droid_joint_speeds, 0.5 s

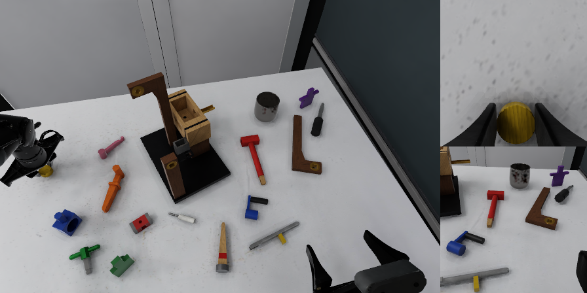R joints 6 2 2 -3 20 6, 176 -284 159, 94 5 -33, 6 -100 4, 104. L joints 1 140 -113 17 57 -65, 529 361 23, 22 27 -94, 76 -65 0, 30. Camera 81 -54 646, 57 -9 -81, -16 -99 0

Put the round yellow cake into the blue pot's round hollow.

[0.26, 0.61, -0.47, 0.08, -0.07, -0.08, 0.39, -0.02, -0.30, 0.09, 0.02, 0.06, 0.11, 1.00]
